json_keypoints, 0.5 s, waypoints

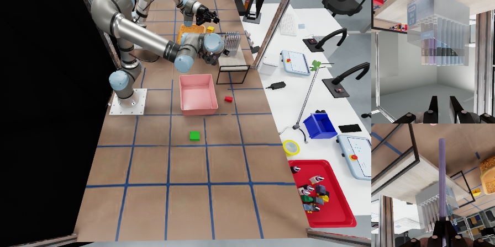R 640 -225 343, 31 72 -62, -81 54 22, 7. L 655 111 330, 70 -71 -9, 71 70 0, 17. Camera 420 -1111 979, 0 49 -87, 100 -1 -1
{"right": {"points": [602.8, -311.4, 416.9, 651.4, -232.4, 339.5, 629.5, -217.7, 345.5]}, "left": {"points": [571.3, 195.9, 340.3, 668.2, 123.6, 329.6, 642.0, 97.8, 329.7]}}

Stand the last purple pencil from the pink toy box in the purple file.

{"right": {"points": [631.5, -197.5, 432.6, 692.4, -96.4, 408.6, 674.5, -87.5, 409.0]}, "left": {"points": [546.3, 219.7, 354.0, 643.5, 147.8, 343.0, 616.9, 121.6, 342.5]}}
